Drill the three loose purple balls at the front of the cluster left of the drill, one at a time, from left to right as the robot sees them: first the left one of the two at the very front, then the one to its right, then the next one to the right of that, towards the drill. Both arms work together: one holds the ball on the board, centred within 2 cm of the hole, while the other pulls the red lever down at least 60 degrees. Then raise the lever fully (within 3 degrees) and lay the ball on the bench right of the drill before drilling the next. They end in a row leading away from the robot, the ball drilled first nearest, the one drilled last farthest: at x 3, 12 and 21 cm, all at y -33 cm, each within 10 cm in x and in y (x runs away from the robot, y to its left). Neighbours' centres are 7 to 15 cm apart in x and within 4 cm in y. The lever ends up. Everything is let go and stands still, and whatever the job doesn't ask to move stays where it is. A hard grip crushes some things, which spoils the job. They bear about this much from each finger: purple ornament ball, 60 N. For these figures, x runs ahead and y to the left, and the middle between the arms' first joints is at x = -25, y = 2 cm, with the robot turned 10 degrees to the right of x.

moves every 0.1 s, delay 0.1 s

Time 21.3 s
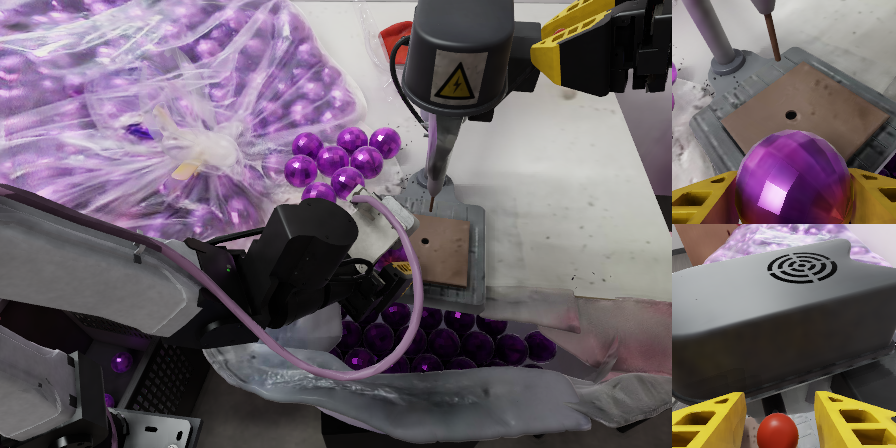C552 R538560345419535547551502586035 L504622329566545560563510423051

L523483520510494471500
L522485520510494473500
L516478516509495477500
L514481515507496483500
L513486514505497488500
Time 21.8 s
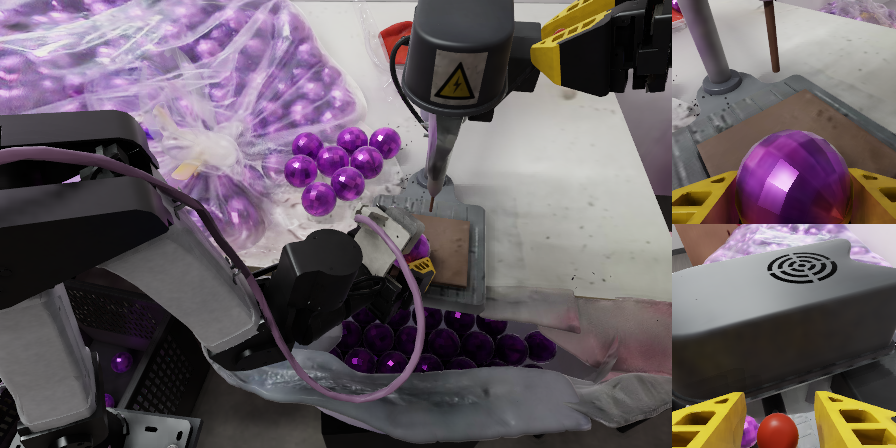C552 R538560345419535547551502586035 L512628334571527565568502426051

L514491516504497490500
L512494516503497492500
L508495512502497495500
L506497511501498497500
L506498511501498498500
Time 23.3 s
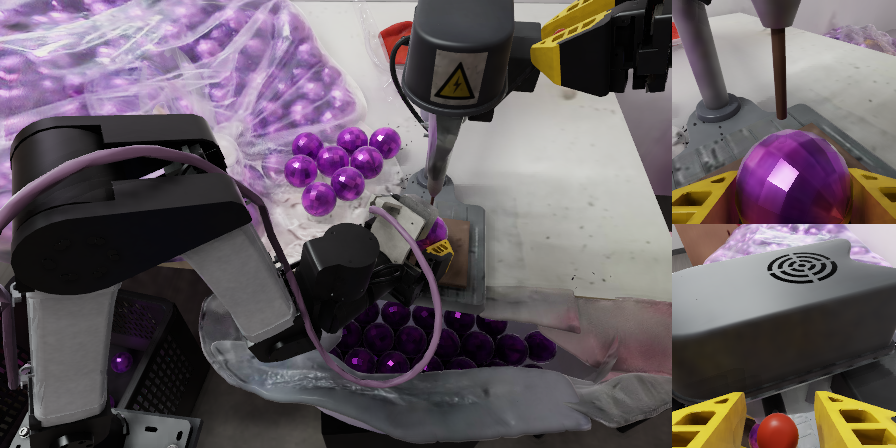C552 R538560345419535547551502586035 L518628340571519568570498428051

L500502501
L500502500
hold
R500500500500500500495
R500500500500500500495
R500500500500500500491
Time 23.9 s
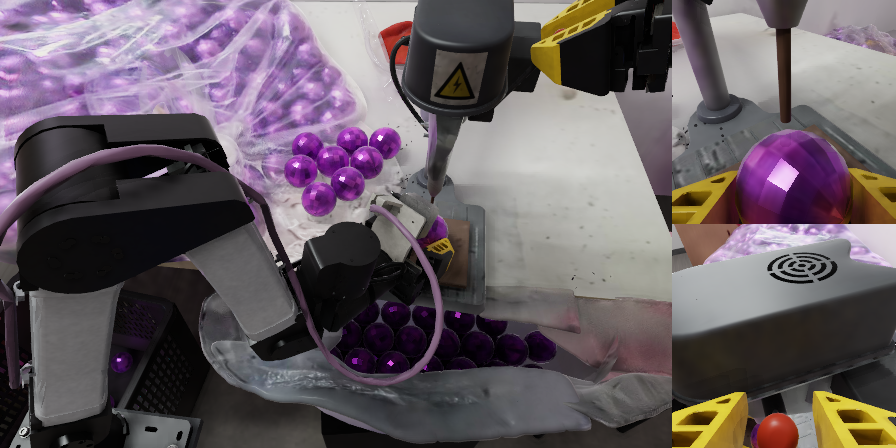C552 R538560345419535547551502586032 L519629341570519569570498429051

R500500500500500500491
R500500500500500500491
R500500500500500500491
R500500500500500500491
R500501500500500500492
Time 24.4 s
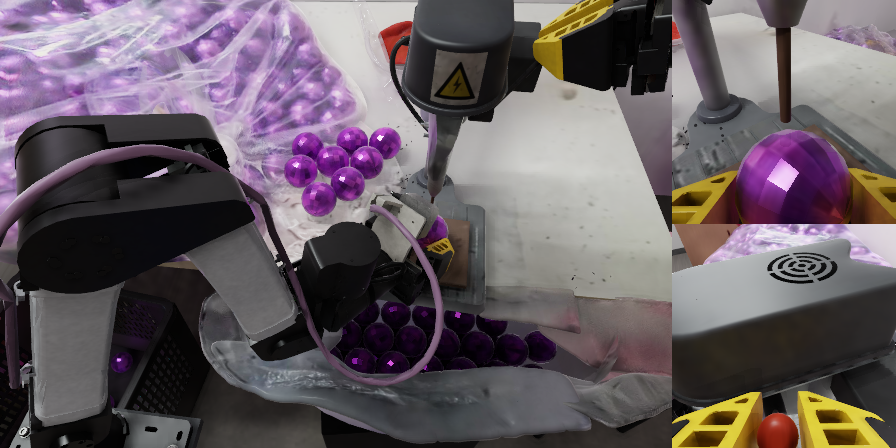C552 R538560345419535547551502586017 L519629341570519569570498429051

R500500500500500500493
R500500500500500500495
R500500500500500500495
R498501493508500499506
R496503485516500497500
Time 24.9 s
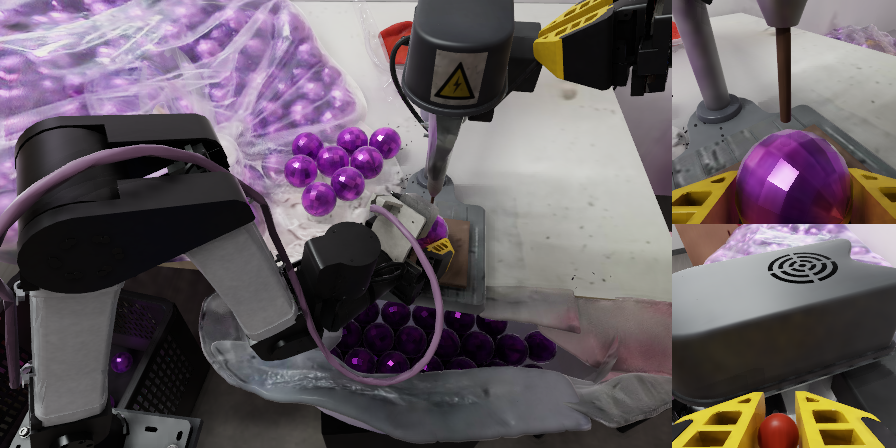C552 R538560345419535547551502586016 L519629341570519569570498429051

R494505479522500495500
R493508477523500494500
R493511479522500495500
R494513481522500495500
R494514485522500494500
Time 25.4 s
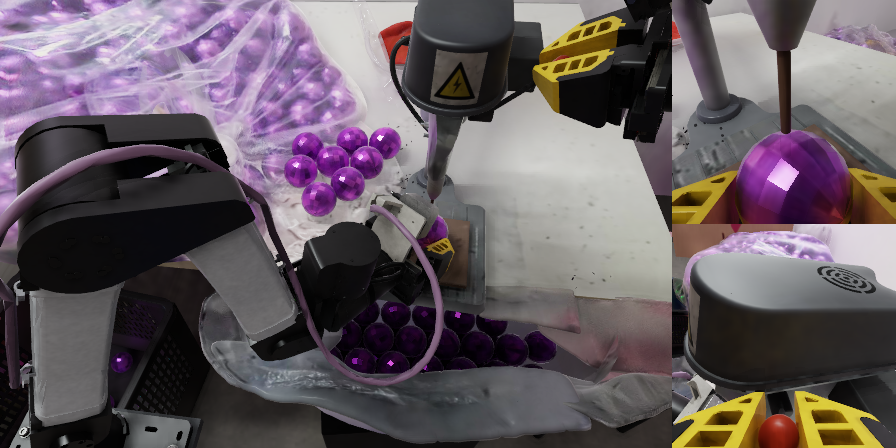C552 R537561338421523556550472582015 L519629341570519569570498429051

R495516486521500494500
R495518487521500494500
R495520488522499494500
R495522489522499494500
R496524490521499494500
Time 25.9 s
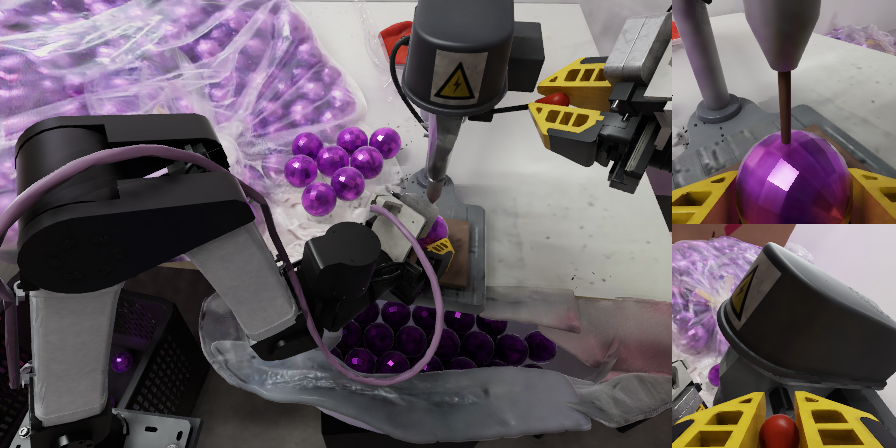C552 R535564332422508562547443567015 L519629341570519569570498429051

R496519494514500495500
R497518495512500496500
R497518496511500496500
R497519496512500496500
R498516498507500497500
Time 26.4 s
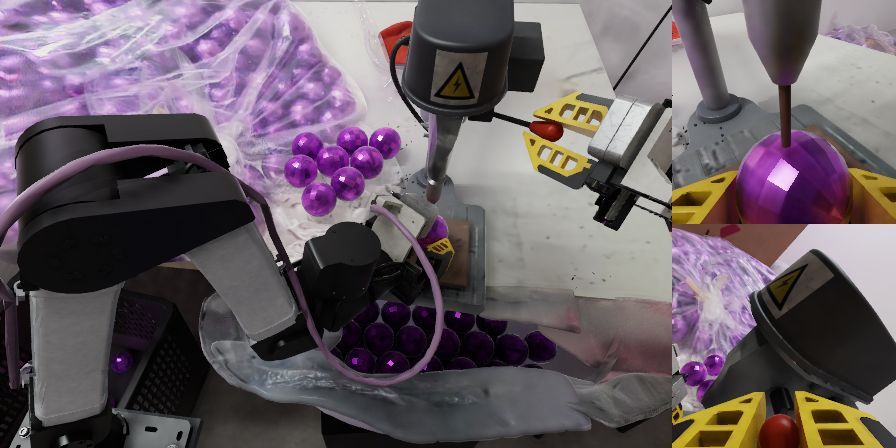C552 R535568329422497563544427552015 L519629341570519569570498429051

R498516499506500497500
R498517499506500497500
R498519499508500496500
R498519499508501496500
R498517500505501497500
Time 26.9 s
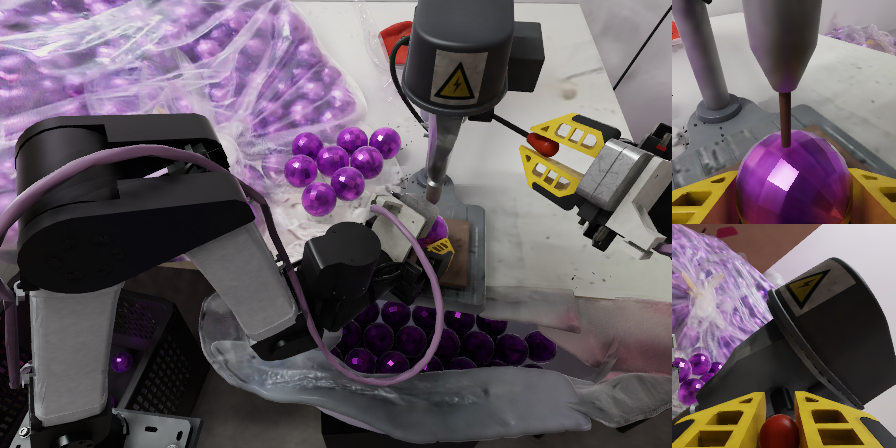C552 R534571327422490561541417539015 L519629341570519569570498429051

R498515501502501497500
R498513502
R498512502497500499500
R498512502496500499500
R498512502496500499500
